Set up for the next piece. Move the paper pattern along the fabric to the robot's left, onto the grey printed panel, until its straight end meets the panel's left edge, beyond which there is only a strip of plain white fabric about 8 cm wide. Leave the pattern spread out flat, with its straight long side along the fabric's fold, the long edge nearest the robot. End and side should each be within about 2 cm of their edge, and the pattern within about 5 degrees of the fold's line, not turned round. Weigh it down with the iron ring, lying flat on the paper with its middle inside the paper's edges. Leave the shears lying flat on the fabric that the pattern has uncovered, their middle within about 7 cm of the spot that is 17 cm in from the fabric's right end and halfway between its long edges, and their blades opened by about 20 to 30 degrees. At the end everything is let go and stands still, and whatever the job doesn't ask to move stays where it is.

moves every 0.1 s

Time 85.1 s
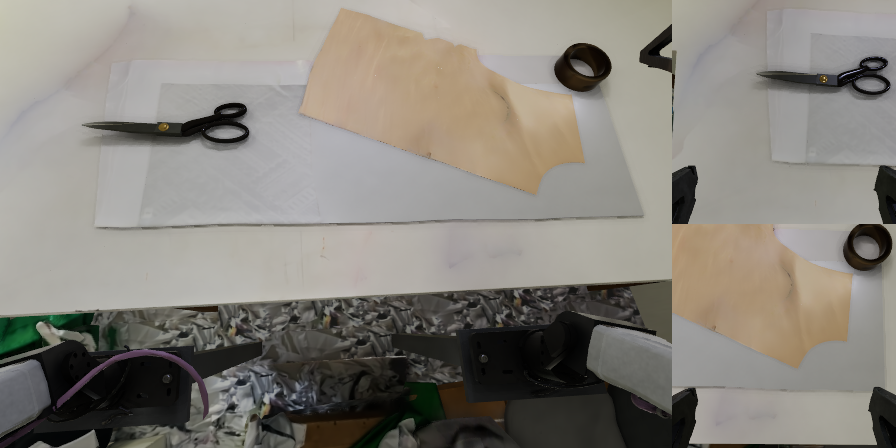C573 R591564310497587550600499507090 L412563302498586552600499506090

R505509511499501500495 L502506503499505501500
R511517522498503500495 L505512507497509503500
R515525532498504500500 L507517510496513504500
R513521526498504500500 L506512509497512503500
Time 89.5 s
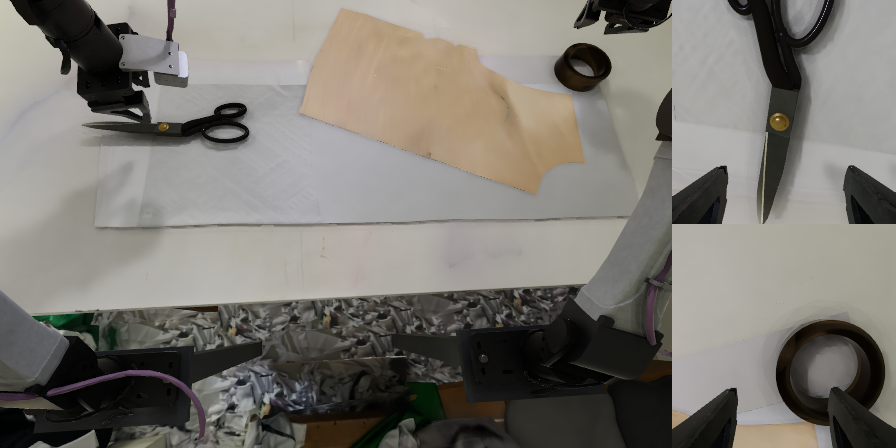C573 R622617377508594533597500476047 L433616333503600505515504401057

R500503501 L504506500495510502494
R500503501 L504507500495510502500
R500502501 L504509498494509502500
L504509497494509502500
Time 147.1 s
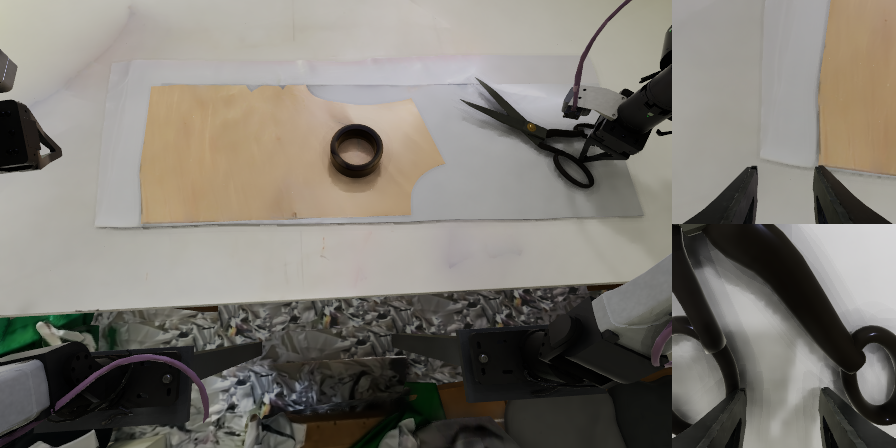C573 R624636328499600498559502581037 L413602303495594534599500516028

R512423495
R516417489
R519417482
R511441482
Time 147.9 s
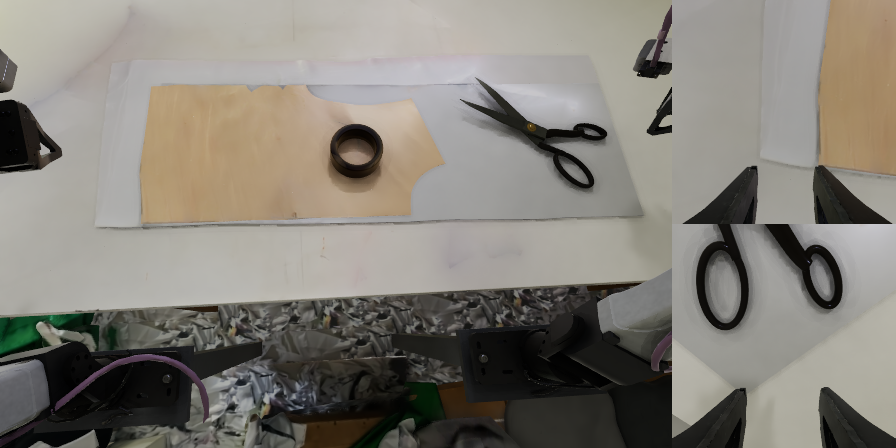C573 R632612325499600498561502579037 L413602303495594534599500516028

R497486497501497499500
R498486499502498499500
R499488500502498499500
R500492502
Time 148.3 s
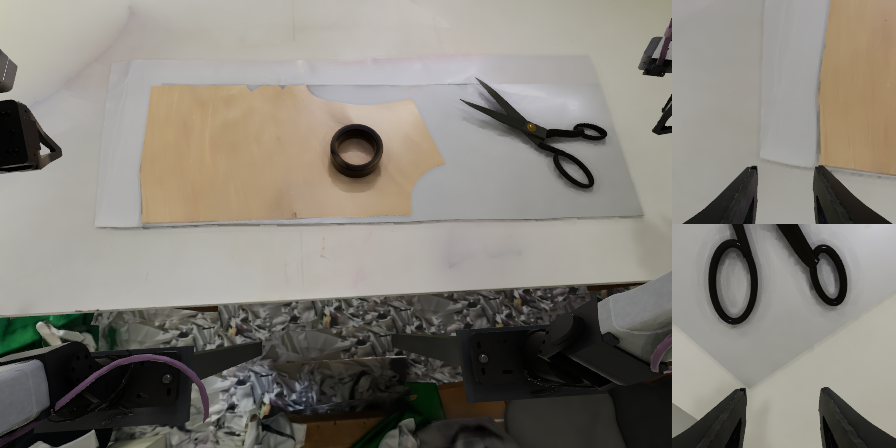C573 R631609324499600498559502581037 L413602303495594534599500516028

R501496502
R500500502
hold
hold
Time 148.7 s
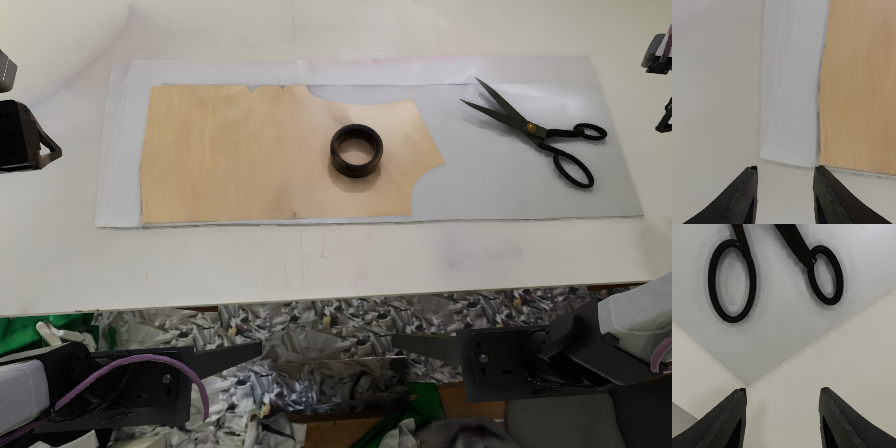C573 R631608324500600499559501581037 L413602303495594534599500516028

hold
hold
hold
hold
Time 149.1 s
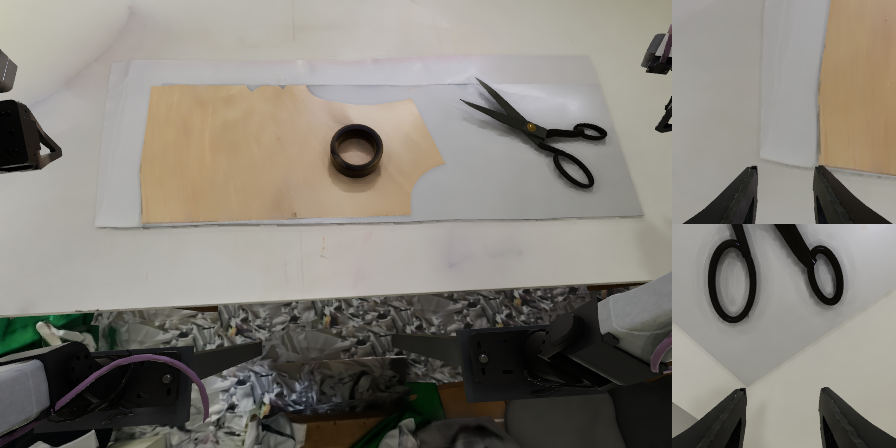C573 R631608324500600499559501581037 L413602303495594534599500516028

hold
hold
hold
hold
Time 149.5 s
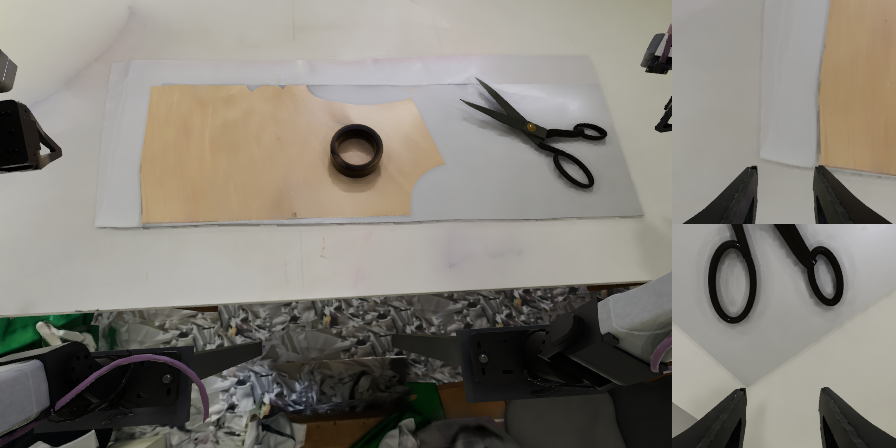C573 R631608324500600499558501581037 L413602303495594534599500516028

hold
hold
hold
hold
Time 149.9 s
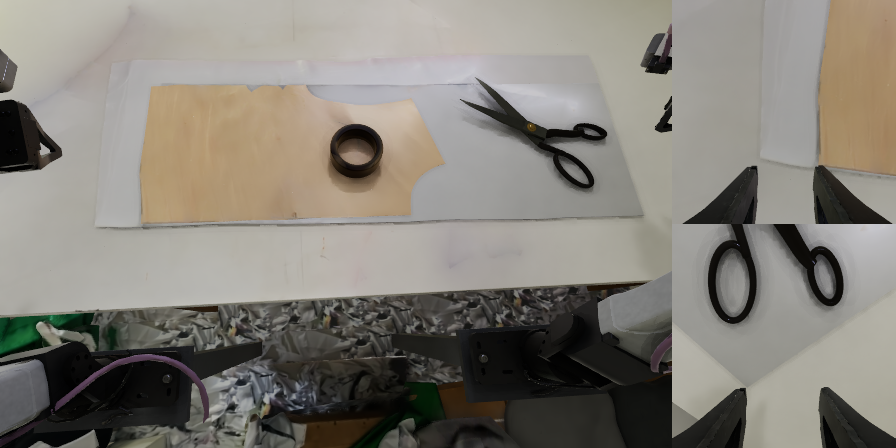C573 R631608324500600499558501581037 L413602303495594534599500516028

done
